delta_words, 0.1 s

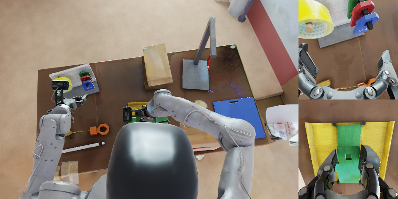R -36 1122 321, -43 90 -3, -5 1 100, 42. L -351 1056 421, 3 65 76, 100 -6 2, 119. Camera 1224, 1 93 35, 100 -1 0

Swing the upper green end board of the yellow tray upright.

R right 27 up 29 away 5 cw 1 tipleft 9 close 7 L right 25 up 12 away 2 tipnear 4 cw 8 tipleft 2 open 1
